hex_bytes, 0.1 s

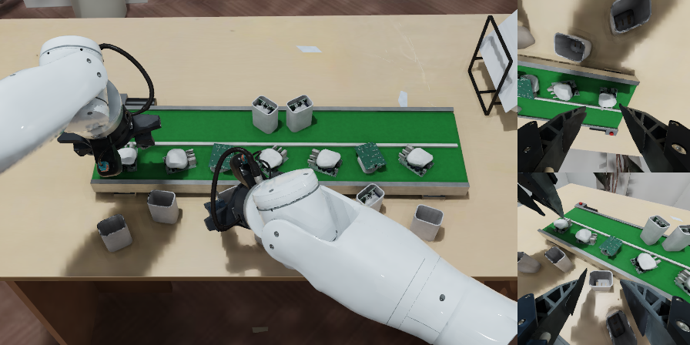R -54 794 511, -32 73 61, 89 0 46, 52. L -233 770 586, 0 94 33, -99 5 -14, 52. Camera 869, -2 82 57, 100 2 0

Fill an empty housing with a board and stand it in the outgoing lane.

7FA7EC7FD8008008005A57F981A7FD7E67DA8635A5
